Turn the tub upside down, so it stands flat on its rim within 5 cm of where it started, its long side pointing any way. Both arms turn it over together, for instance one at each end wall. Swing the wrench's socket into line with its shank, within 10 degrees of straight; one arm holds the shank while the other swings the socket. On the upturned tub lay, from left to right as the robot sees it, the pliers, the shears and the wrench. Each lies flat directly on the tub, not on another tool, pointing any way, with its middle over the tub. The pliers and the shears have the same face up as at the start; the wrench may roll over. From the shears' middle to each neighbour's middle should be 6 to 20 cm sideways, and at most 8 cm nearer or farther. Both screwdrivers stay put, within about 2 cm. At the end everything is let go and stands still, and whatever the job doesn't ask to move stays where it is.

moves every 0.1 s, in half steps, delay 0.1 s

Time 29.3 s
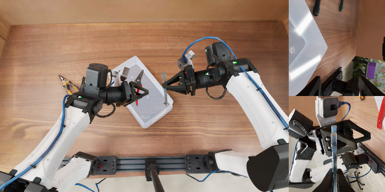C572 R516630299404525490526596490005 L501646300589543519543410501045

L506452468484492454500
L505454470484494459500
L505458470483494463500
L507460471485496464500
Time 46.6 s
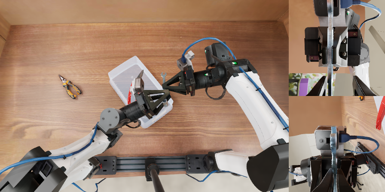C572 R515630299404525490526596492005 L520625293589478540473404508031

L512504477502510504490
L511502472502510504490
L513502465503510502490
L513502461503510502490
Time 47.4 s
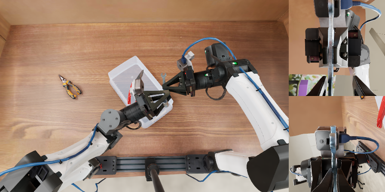C572 R515630298404525490526596490005 L520625293588480543473404509031

R498500506 L515508455505514503490
R499500509 L515508455507516504490
R499500509 L515508455507516504490
R499500509 L515508458507518504490
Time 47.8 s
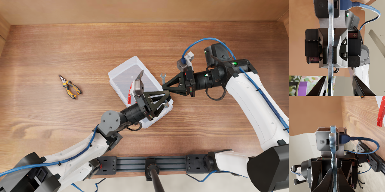C572 R515630298404525489526596490005 L520625292587480544473404509031

R501500510 L517508456507518504490
R501500510 L517508456507518504490
R501500510 L517508456507518504490
R501500510 L517508456507518504490
R501500510 L517508456507518504490
R501500510 L517508456507518504490
R501500510 L517508456507518504490
R501500510 L517508456507518504490
R501500510 L517508456507518504490
R501500510 L500500500500500500490
R501500510
R501500510
R499500509
R499500509 L502500497500502500533
R500500507 L502500497500502500533
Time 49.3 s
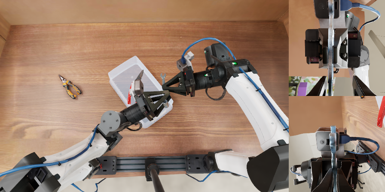C572 R515630298404524490525596490005 L520625292587480544473404510038

R502504504 L499496497501500498519
R503512502503500495495 L493490507502494497500
R503512502504500493495 L493490507502494497500
R503512502503500495495 L493490507500494496500
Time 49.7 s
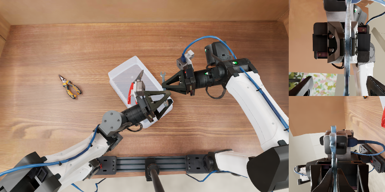C572 R515628299403523490524596489005 L521626291589482541475404511063

R503512502503500495495 L494492513502498497500
R502512501503500495495 L495494518504502498500
R502510501 L500502522502506501500
R501506498 L502500523503510502500
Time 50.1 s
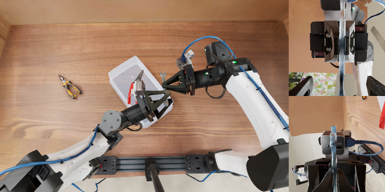C572 R515629299403524490525596490005 L521627292589481541475404510063

R501504498 L505490522506512499500
L505484518507510497500
L502484511504506498500
L499480509
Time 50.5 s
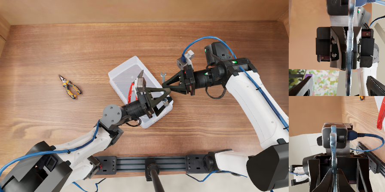C572 R515630299404525490526596491005 L521629294591482536477403510063

L498480511
L500480512
L499480513
L498486511
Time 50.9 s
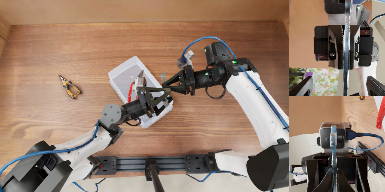C572 R515630299404525490526596491005 L521627294592481535477403509063

L497494508
L500498504
hold
hold
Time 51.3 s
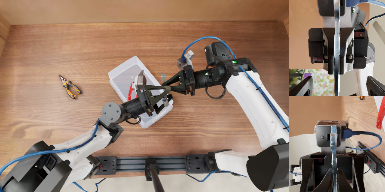C572 R515630299404525490526596491005 L521626295592480535476403509063

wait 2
L494504501
L490508501
L488510500
L493510496
L495510492
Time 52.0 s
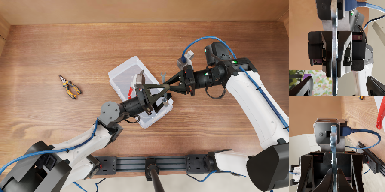C572 R515630299404525490526596491005 L520626296591480536475403509063

L497510493
L497510493
L497510493
L497512493
L496514495
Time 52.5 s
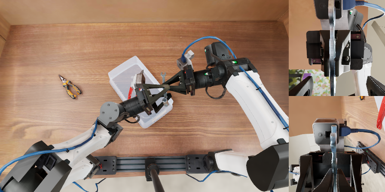C572 R515630299404525490526596491005 L520625296591479535475404508063

L498510496
L498506499
hold
hold
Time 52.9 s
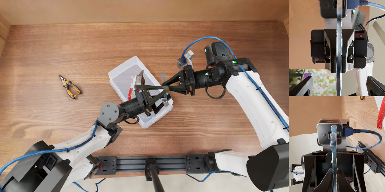C572 R515630299404525490526596491005 L520627295592480535476403509063

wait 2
L500500500500500500460
L500500500500500500460
L500500500500500500481
hold
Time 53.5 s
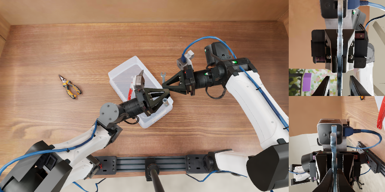C572 R515630299404525490526596491005 L520627295592481535476403509024

hold
hold
L502498489
L503498481
L506494473
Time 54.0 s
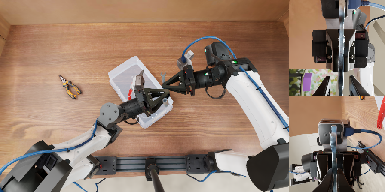C572 R515630299404525490526596491005 L520627295592481535476403510023

L506488468
L505486470
L506488468
L510486466506502499500
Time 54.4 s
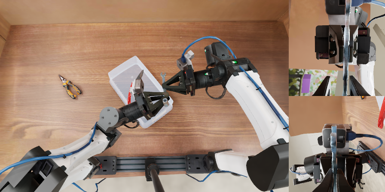C572 R515629299404524490525596490005 L519628292591482538476404511023

R501504503 L512486463507506500500
R501504503 L515484458507508500500
R501504503 L516484453510512499500
R501504503 L517484451510514499500
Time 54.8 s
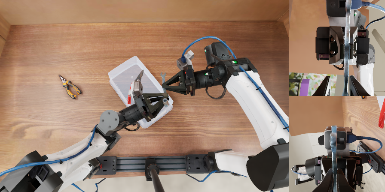C572 R515629299403524490525596490005 L519628292589482542475404512023

R501504503 L519484453512516500500
R501504503 L520484454512518500500
R501504503 L520484454512520500500
R501504503 L520484454512520500500
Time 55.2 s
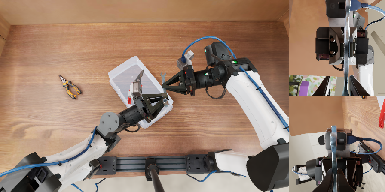C572 R515629299403524489525596490005 L518628292588482545475404511023

R501504503 L520484454511520502500
R501504503 L519484455509520501500
R501504503 L519484455510520499500
R501504503 L521484456510522499500
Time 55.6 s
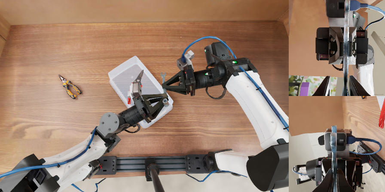C572 R515629299403524490525596490005 L518628291587482545475404511023

R501506503 L520486458509522501500
R501506503 L520486458509522501500
R501506503 L520486458509522501500
R501506503 L520488458509522501500
R501506503 L522488459509522501500
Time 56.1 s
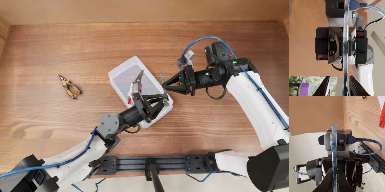C572 R515629299403524490525596490005 L518628291587482546475404510023

R501506503 L521488461509522501500
R501506503 L521488461509522501500
R501506503 L522488459509522501500
R501506503 L522488459509522501500
R501506503 L521488461509522501500
R501506503 L500500500500500500500
R501506503
R501506503
R501506503
R501506503 L505496503503506499505
R501506503 L506492509503510499505
R501504503 L509488513504512500500
L509480515506512499500
L511472519507512497500
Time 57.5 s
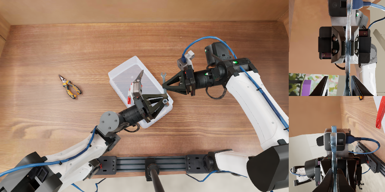C572 R516630299404526490527596490005 L518629291589484542477403511027

R498498499 L512468522508512495500
R497496498 L509470520506510494500
R497496498 L505472518506506494500
R497496498 L502474516503502495500
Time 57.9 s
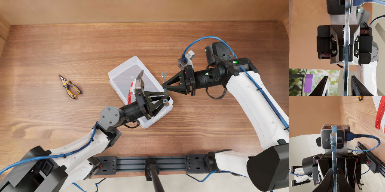C572 R516630299404526491527596490005 L520629293592483536478403510027

R497498498 L502474516503500495500
L502474516503498495500
L502474516503498495500
L500480514
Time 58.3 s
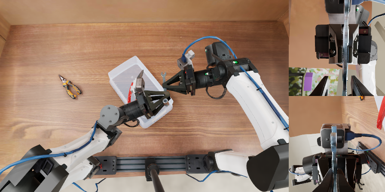C572 R515629299404525490526596490005 L520627293592482535477403510027

L500488512
R500504500 L499496509
R502504501 L498500506
R500504500 L497500505
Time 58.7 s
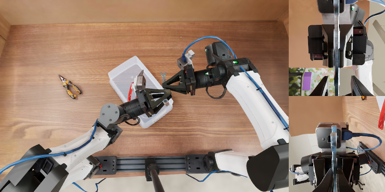C572 R515629299403524490525596490005 L521625294592480534476403509027

L497500505
L498500503
L498500503
hold
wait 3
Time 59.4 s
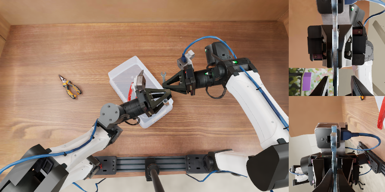C572 R515630299404525490526596490005 L521625294592480535476403509027

hold
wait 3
L503498485500504500500
L506494468503506499500
L508492455504510498500
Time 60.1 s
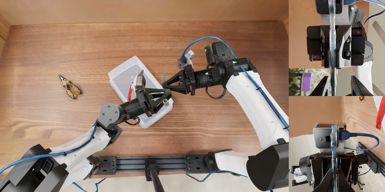C572 R516630299404525490526596490005 L520625294592480535476403509027

L510492444506512499500
L510496444504514500500
L511500438506516502500
R503504502 L515502433506520502500
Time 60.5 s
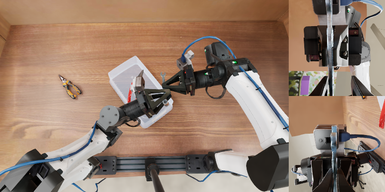C572 R515629299403523490525596489005 L520624293590479538474404508028

R505504503 L516504432506520502500
R504506505 L518506428506524502500
R504506505 L518508431505524503500
R503504507 L518508435505526503500
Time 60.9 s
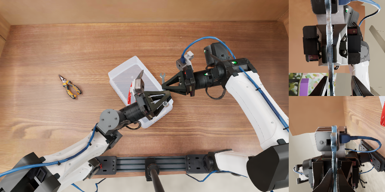C572 R515629298403523489524596488005 L520624292589479540474404508028

R503504507 L516508442505524503500
R503504507 L514508445505524503500
R503504507 L513510451504520505500
R503504507 L511512457502518504500
R503504507 L508512462502514504500
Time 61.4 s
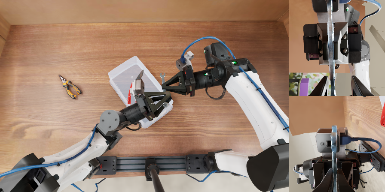C572 R515629298403523489524596488005 L520624291589479541474404508028

R504504505 L508512465502514504500
R504504505 L509512463502514504500
R502502504 L509512463502514504500
R502502504 L508510462502514504500
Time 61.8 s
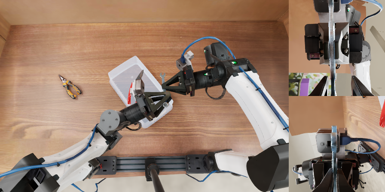C572 R515629298403524489525596489005 L520624291589480541474404508028

R502502504 L508510462503514502500
L508508462503514502500
L508508462503514502500
L508504465504514500500
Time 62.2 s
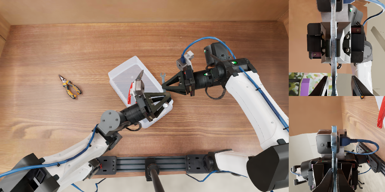C572 R515630299404525490526596490005 L520625291589481541475404509028

R500494500 L507502471504512500495
R498494499 L505502482502508501495
R498494499 L503500492
R498494499 L500498496
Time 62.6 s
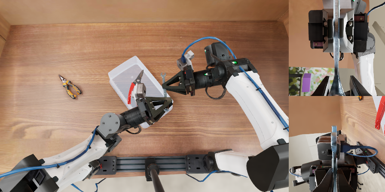C572 R515630299404526490527596491005 L521626287591480536476403509024

R498494499
R498494499 L500500504
R498494499 L496502514498494499500
R499494497 L494502517498492499500
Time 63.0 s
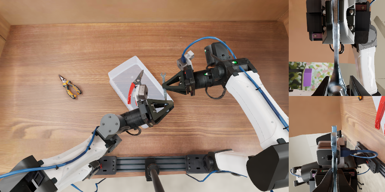C572 R515630299404526490527596490005 L522625285593480532476403509024

R499494497 L494502517497492501500
R498494499 L494502517497492501500
R498494499 L495502516498492499500
R498494499 L496502514498494499500
R499494497 L497502512497494501500
R499496497 L497504512
R499496497 L498502511
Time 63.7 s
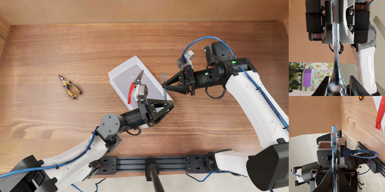C572 R515630299404526490527596490005 L522625285593480532476403509024

R499496497 L498502503497496501476
R499496497 L499502497497496501476
L498498492500494500485
L499498487500494500485
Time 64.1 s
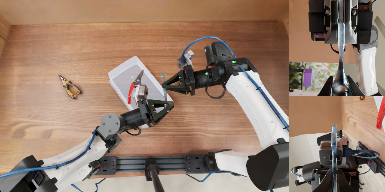C572 R515630299404525490526596490005 L522626284593481532477403510016

L497500491501494498485
L497500493
L497502493
L497502493
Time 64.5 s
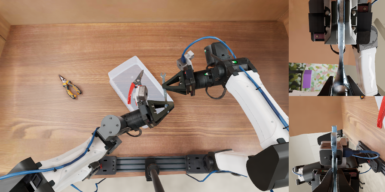C572 R515630299404525490526596490005 L522625284592481534476403510016

L497502493
L497502493
L497502493
L497500493
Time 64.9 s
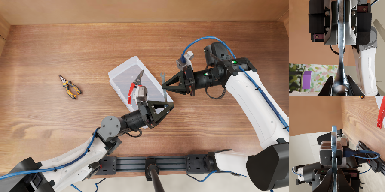C572 R515630299404525489526596490005 L522625284592481534476403510016

L499500494
L499500494
R503500502 L499500494
R503500502 L499500494
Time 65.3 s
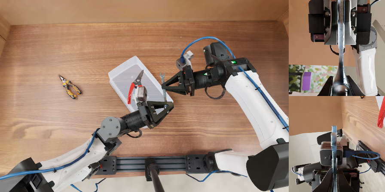C572 R515630299404525489526596491005 L522626284591480536476403509015

R503500502 L500500496
R503500502 L500500496
R503500502 L500500496
R503500502 L500500496
R503500502 L500500496500502500527
R503500502 L502500494500502500527
L502500494499502502519
R497500493 L504506498
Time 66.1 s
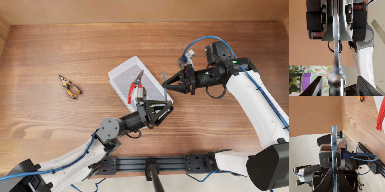C572 R516630300404525491526596491005 L521625283591479536475404507041

R497500493 L504508500
R497500493 L504508500
R506498494 L475514494497502505536
R514498497 L447520487497502505536
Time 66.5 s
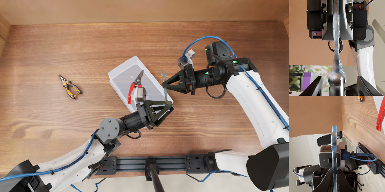C572 R516630299404525490526596489005 L521625283591480536476403509051

R518494505506498502495 L433516483498502503517
R518506521513498491495 L429518492496502509500
R513522525515496484495 L429524499491502518500
R507532526515496474495 L426524507490504522500
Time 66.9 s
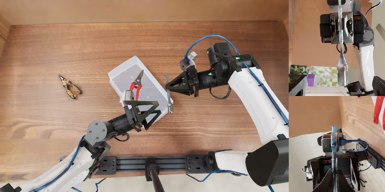C572 R518630298404527489529595487005 L510630283591488540482402512077

R502538523512498467495 L428518508495506523500
R501530517507498474495 L454506501499510516500
R497530515506498473495 L458490502505512515500
R495530516505498470495 L452486512503510521500
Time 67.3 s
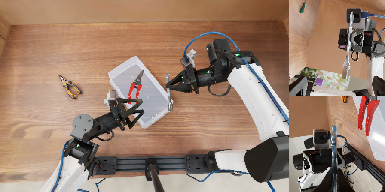C572 R519634301409541490541591492005 L497637286590504543494403522077

R492534516504498464495 L444488521504508524500
R492536516504500460495 L448480519511510524500
R493538519504500460495 L452480519514512523500
R494538520504502460495 L453484522515510524500
